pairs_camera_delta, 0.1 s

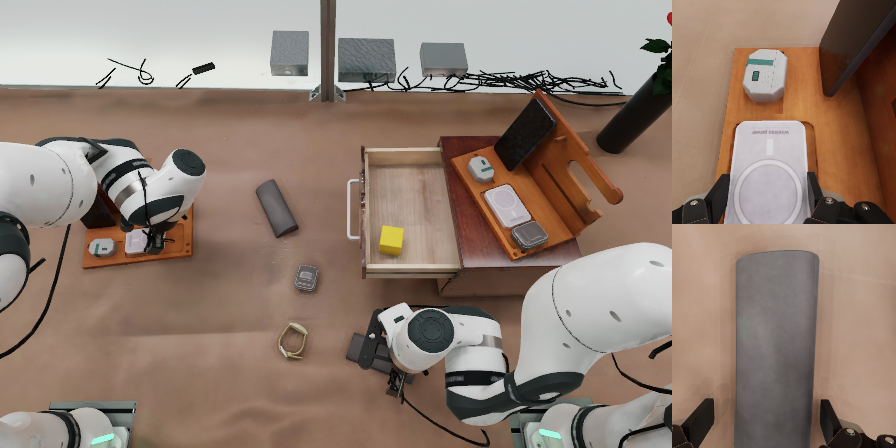R 142 326 968, -3 44 90, 33 -84 43, 88. L -483 37 1075, -57 45 69, -15 -88 45, 66. Camera 1021, 2 -45 -89

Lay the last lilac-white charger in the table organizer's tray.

R: position x=-5 y=+1 z=+4 rotation rx=-0.5 ry=+0.2 rz=+0.3 grip=-40 | L: position x=-1 y=+2 z=+6 rotation rx=+0.2 ry=+0.0 rz=+0.4 grip=-40
